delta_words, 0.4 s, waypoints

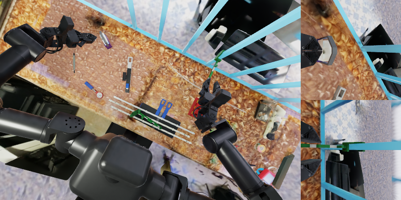R 326 768 79, 36 60 71, 89 0 -45, 33. L -325 856 342, 59 76 29, 44 0 -90, 0. Camera 996, 0 100 -2, 100 0 0

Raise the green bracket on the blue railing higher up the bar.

R left 1 down 20 away 24 tipaway 2 tipright 1 close 2 L left 1 up 1 tipaway 0
